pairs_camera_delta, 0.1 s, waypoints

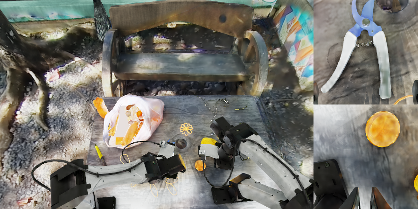R 253 253 812, -12 66 74, 15 -72 67, 14. L 31 254 851, 17 8 98, 94 28 -18, 94. Camera 929, -2 -54 -84

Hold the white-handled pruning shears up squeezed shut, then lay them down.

done
